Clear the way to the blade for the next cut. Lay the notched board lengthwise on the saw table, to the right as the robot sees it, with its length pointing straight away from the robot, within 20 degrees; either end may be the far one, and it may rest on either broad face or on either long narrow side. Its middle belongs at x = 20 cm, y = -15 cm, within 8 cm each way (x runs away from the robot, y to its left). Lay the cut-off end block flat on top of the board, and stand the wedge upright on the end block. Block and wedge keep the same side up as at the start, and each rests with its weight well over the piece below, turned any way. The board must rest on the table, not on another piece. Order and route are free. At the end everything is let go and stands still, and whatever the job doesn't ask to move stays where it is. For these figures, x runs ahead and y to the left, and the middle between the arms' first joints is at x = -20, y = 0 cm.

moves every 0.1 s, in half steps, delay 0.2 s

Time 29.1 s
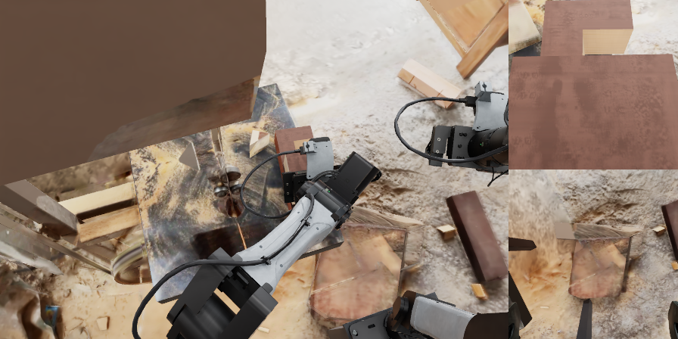C564 R595647329507590543599499486098 L529683334491570571599498515091

hold
L502500501499500502514
L506500500499500502508
L514446508506500496506
L529392513512502485500
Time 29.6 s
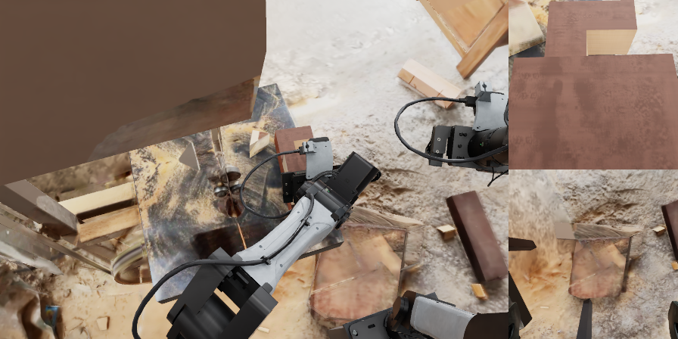C564 R595647329507590543599499486098 L527684334489570571599500516094

R480506507500490500500 L533362515515502482500
R458512516500480500500 L534346513517502478500
R420522530500462500500 L524346494515504478500
R393534539500448500500 L512344479516504476500
R369548542496436500500 L481354442513502477500
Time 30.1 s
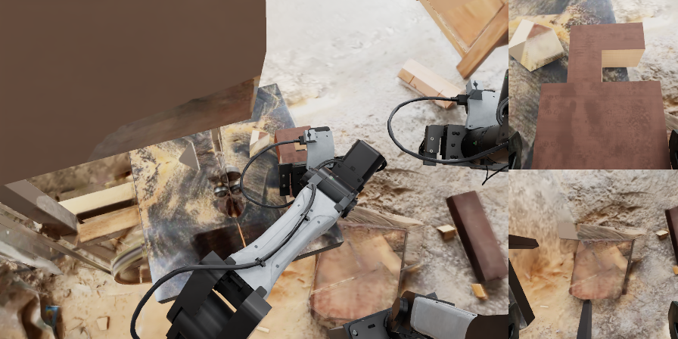C564 R590647331505589545600499492098 L525674335484570570598506518097

R354558541493428502500 L454364412513500477500
R347560543493424502500 L424394384508500479500
R347560543493424502500 L412420375505498481500
R346552545497422501500 L405440377503498482500
R346540551501422503500 L399450383501496481500
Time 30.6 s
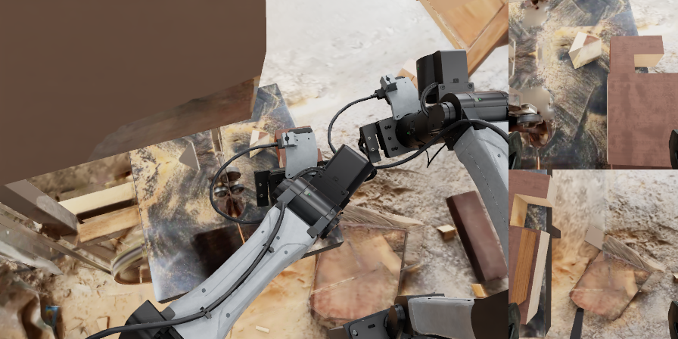C564 R561655343486590541593498536098 L511656320483568571598504519097

R345530555504420506500 L392456391499496480500
R343532554504420506500 L389460398497496480500
R344538552502418505500 L389462403497500480500
R342542550502418505500 L392466408495504479500
R361552540502426505500 L394468413494506481500
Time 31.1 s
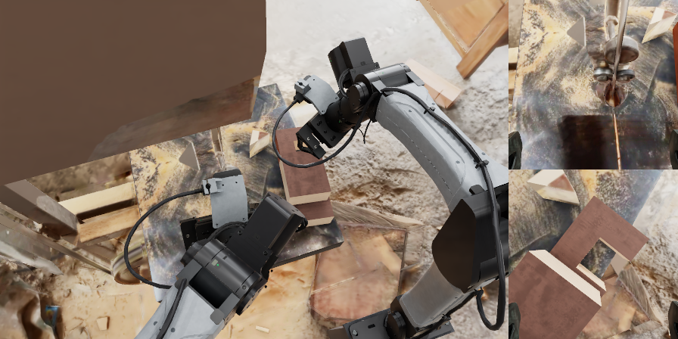C564 R528666354469591527564499577098 L482649297477570568596505527097

R378560533502432507500 L396470418493510480500
R421556517500452506500 L399476423492512482500
R452550509502468507500 L403478427489518483500
R476526502502482507500 L418486439487524482500
R485510501502488507500 L434488454489530483500
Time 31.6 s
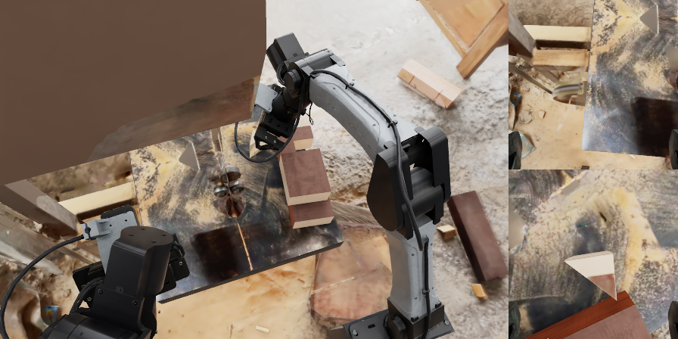C564 R503678361460591512529500596098 L448643278471575560592503540097

R489508496498492506500 L470480478497536484500
R491508496499494504500 L494466498509538486500
R491508496497494503500 L519460518518536487500
R491508496497494503500 L529462526519530490500
R491508496499496504500 L534462528521526491500
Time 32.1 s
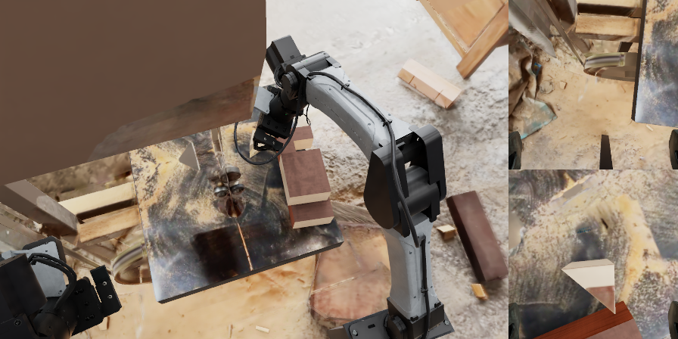C564 R501679362459590512524498597098 L427645266474584547591505541097

R493502497 L532464527520520493500
R497500497 L529464524520516493500
R500500496 L529464524520514493500
L525470520518510492500
L520478514513508494500
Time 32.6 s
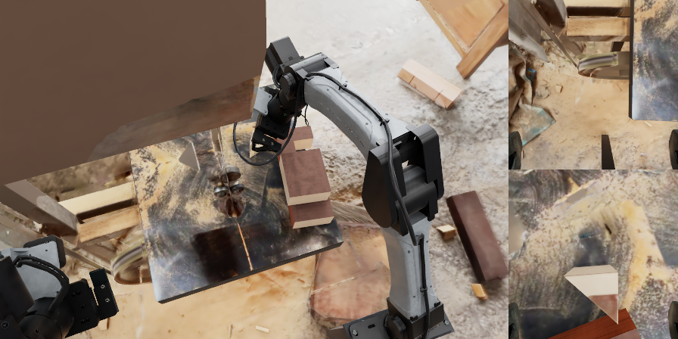C564 R500680362457590511522499597098 L428644267479584550594503534097

L515486510510506495500
L510492508505504498500
L505496504
hold
hold
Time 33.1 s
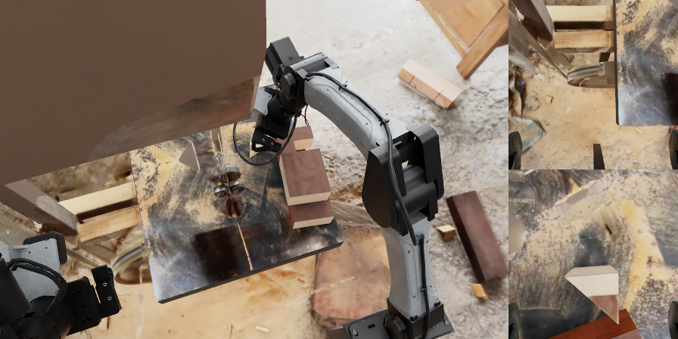C564 R500680362457590510522499597098 L431641269484581556595498530097

hold
hold
hold
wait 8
R496508500500500500483
R491518501500500500483
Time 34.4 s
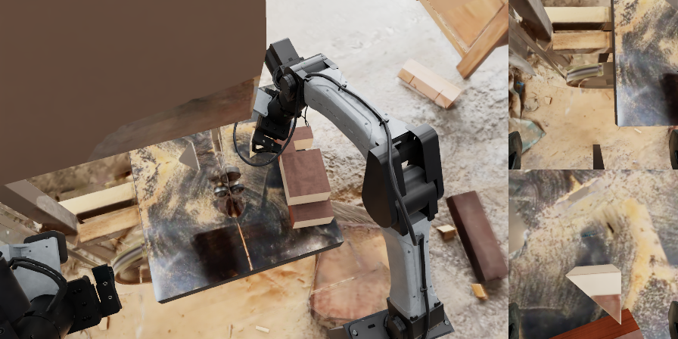C564 R500681361457590510522500597098 L431640269484581557595498530097

R482536502498500499491
R478554500
R476572502
R479590499491502495500
R489590496488502493500
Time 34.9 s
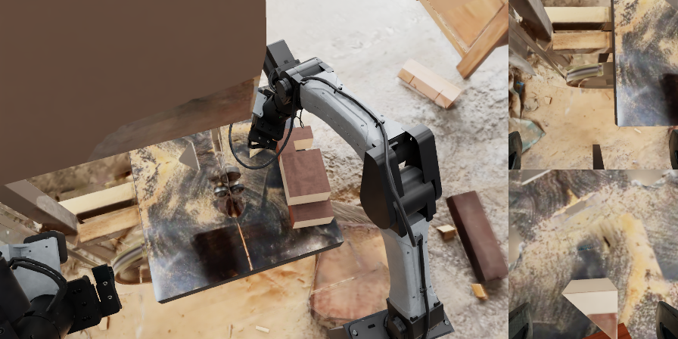C564 R496681362454588513521496598081 L431640269484581557595498530097

R495580496488504493500
R501558498491504495500
R503544499493504495500
R506540496491502495500
R505538498492502493500
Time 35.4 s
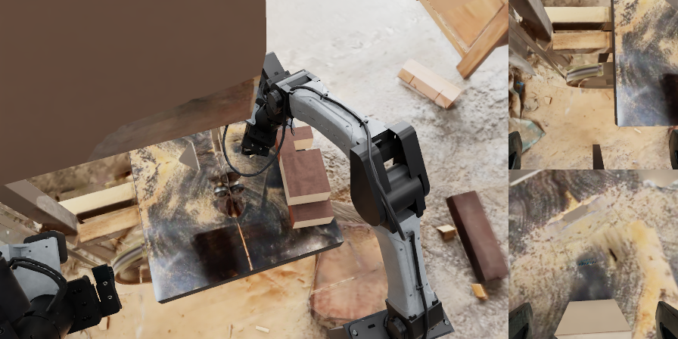C564 R493689363454588512520497598081 L431640269484581557595498530097

R505538498492502493500
R505538498491502495500
R504530500493502495500
R504512501
R500498504
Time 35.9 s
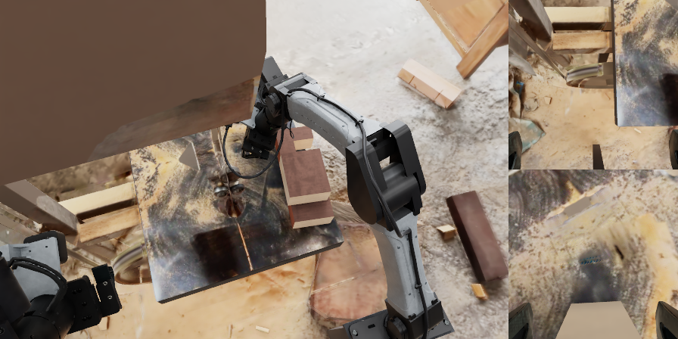C564 R493694362456589509521500598081 L431640269484581557595498530097

R500492506
R497492507
R498494506
R499496504
hold
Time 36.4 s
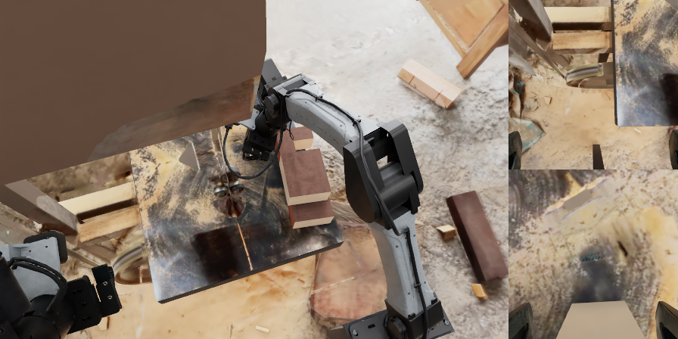C564 R493695362457590509521501598081 L431640269484581557595498530097

hold
R499500502502500501460
R499500502502500501460
R500500500500500500469
R500500500500500500485
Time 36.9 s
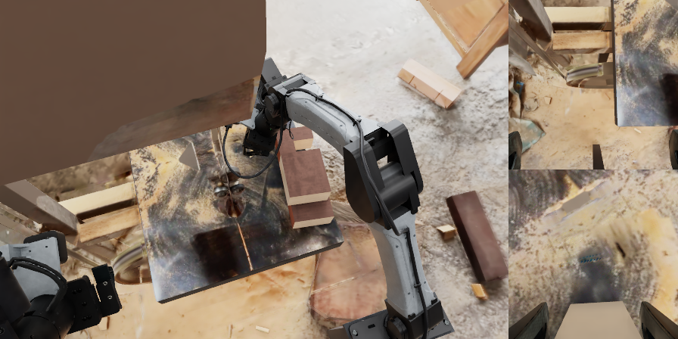C564 R493694362457590509521500598052 L431640269484581557595498530097

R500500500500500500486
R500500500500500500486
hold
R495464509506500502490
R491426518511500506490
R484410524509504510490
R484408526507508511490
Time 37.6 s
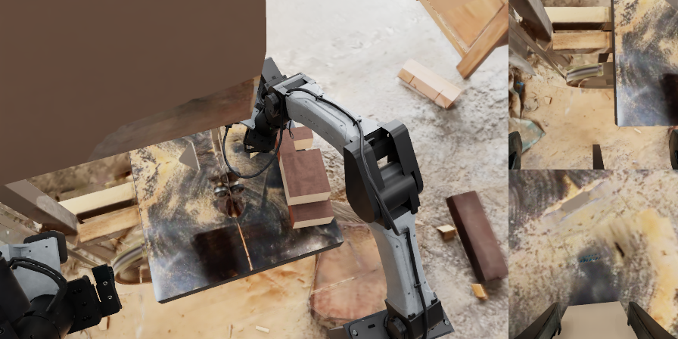C564 R493693362457590509521500598044 L431640269484581557595498530097

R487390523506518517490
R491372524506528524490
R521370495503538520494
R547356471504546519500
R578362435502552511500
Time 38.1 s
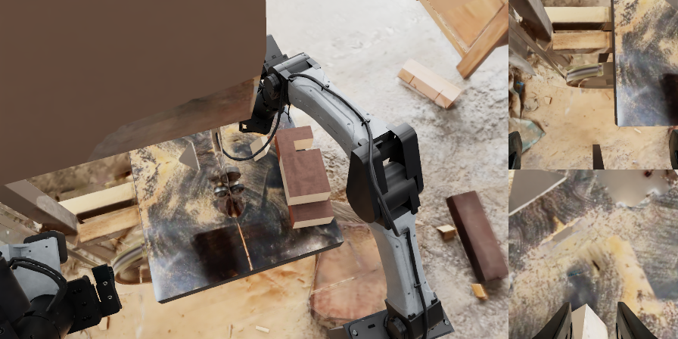C564 R491679367453587516530498595030 L431640269484581557595498530097

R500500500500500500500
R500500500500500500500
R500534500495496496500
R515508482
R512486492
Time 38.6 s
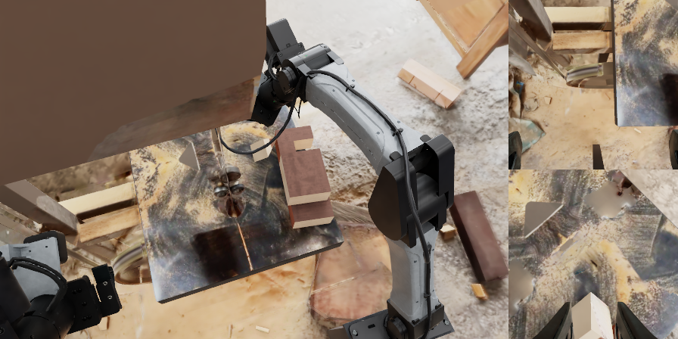C564 R494665364452584525543498590030 L431640269484581557595498530097

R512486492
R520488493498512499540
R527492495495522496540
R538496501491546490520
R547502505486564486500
